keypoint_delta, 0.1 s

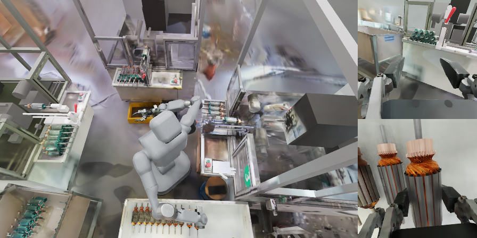R 162 1783 5, 0 100 -1, 100 0 -2, 53. L -434 1449 861, -93 0 -36, -36 -12 93, 65. Camera 1852, 0 86 50, 100 0 0

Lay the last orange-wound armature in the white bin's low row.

R498515510541500501458500502 L500500500499499504502501496
